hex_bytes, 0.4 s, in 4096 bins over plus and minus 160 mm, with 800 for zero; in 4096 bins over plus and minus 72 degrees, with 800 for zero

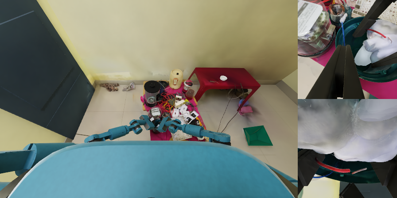R 94 987 396, -43 87 26, -52 0 -86, 57. L 45 947 418, 57 75 35, 52 0 -85, 0. Base. Camera 1095, 0 80 60, 100 0 0

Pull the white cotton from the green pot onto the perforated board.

7F080B7F57FE7FA7FA4D67EC7FC808800800800FFF800800800
